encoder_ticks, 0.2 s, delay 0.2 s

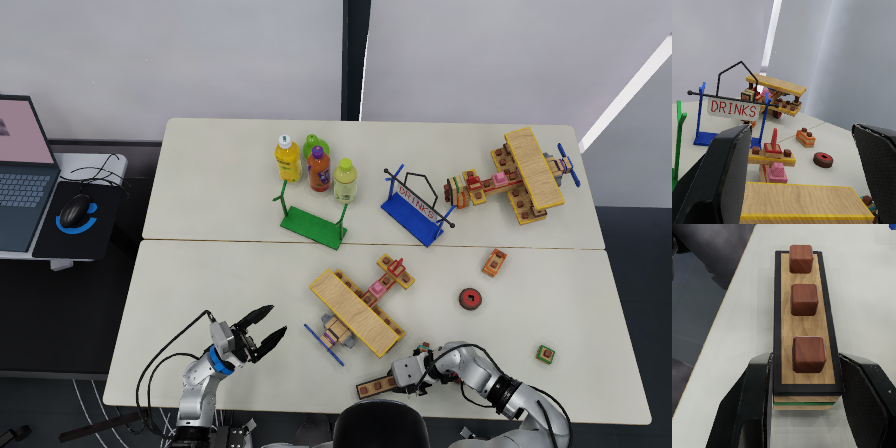R joints -34 -58 51 -17 17 10 57, 163 -58 38, -19 68 -71, 96 28 0, 31. L joints 13 58 17 -14 -77 -1 -54, 247 178 231, 59 -78 20, -81 -55 21, 49. Camera 41 49 1048, 44 2 -90, 2 -100 -2
1662,1390,2632,1857,2236,2167,2691,31,2201,2708,2241,1885,1171,2038,1431,49

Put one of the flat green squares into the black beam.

1666,1403,2641,1875,2227,2153,2690,16,2201,2708,2241,1885,1171,2038,1431,50
